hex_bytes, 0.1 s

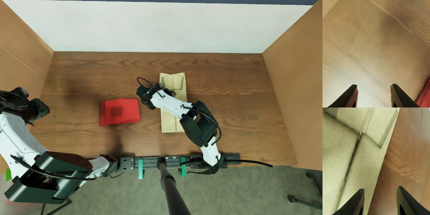R 85 691 311, 59 64 49, 58 -76 30, 32. L -501 553 170, -29 88 39, 79 -1 61, 33. Camera 785, 3 95 32, 100 -4 0

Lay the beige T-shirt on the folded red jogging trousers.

7917D97DE895851774AC6800800800800800800AAD
